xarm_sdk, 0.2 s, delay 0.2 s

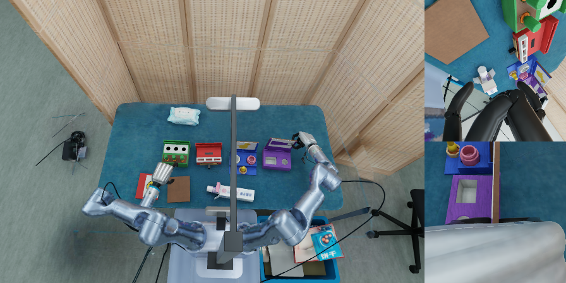R 511 -400 137, 3 69 -72, 100 -5 0, 6, tips -4 101 104, -23 107 135, -25 80 84, -39 82 69, -57 80 62. L 308 234 170, 17 -67 -72, 87 -24 43, 63, tips 33 84 127, 56 135 144, 46 80 85, 53 84 62, 67 80 48. Camera -134 30 1366, 47 1 -88, 3 -100 0
right.set_servo_cartesian([511.0, -400.2, 136.7, -179.8, -43.7, 87.0])
right.set_gripper_position(47)
right.move_thumb(-4.0, 101.0, 104.0)
right.move_index(-23.3, 107.1, 135.0)
right.move_middle(-24.6, 80.2, 83.5)
right.move_ring(-39.3, 82.2, 69.3)
right.move_little(-56.7, 79.8, 61.6)
left.set_servo_cartesian([307.6, 234.1, 169.8, 149.4, 32.7, 56.8])
left.set_gripper_position(526)
left.move_thumb(32.5, 84.2, 126.9)
left.move_index(56.5, 135.2, 144.1)
left.move_middle(46.2, 79.8, 84.6)
left.move_ring(53.2, 84.4, 62.1)
left.move_little(66.8, 80.3, 48.2)

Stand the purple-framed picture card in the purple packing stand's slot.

right.set_servo_cartesian([511.2, -398.1, 130.1, -179.5, -40.5, 87.2])
right.set_gripper_position(0)
right.move_thumb(-4.2, 100.9, 104.6)
right.move_index(-23.3, 107.4, 135.2)
left.set_servo_cartesian([307.7, 234.1, 169.9, 149.3, 32.8, 56.8])
left.set_gripper_position(558)
left.move_thumb(32.5, 84.3, 126.7)
